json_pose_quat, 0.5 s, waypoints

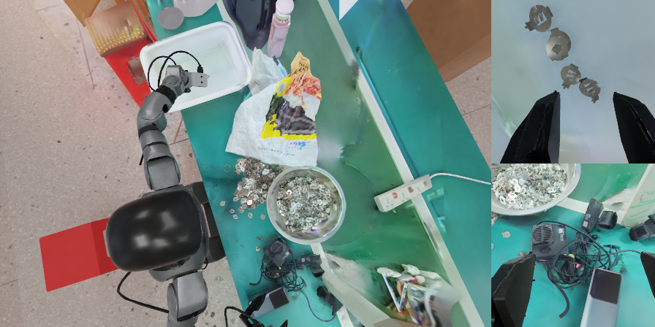R 166 -277 212, 74 32 -59, 40 -92 -1, 80. L 86 531 30, 8 32 -94, -25 -91 -33, 38. Camera 173 9 875, 5 17 -98, 96 -29 0
{"right": {"position": [0.166, -0.277, 0.212], "rotation": [0.094, -0.874, -0.179, -0.442], "gripper": 0.080}, "left": {"position": [0.086, 0.531, 0.030], "rotation": [0.165, -0.977, 0.132, -0.018], "gripper": 0.038}}

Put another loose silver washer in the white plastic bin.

{"right": {"position": [0.166, -0.277, 0.213]}, "left": {"position": [0.077, 0.537, 0.034], "rotation": [0.173, -0.975, 0.136, -0.005]}}
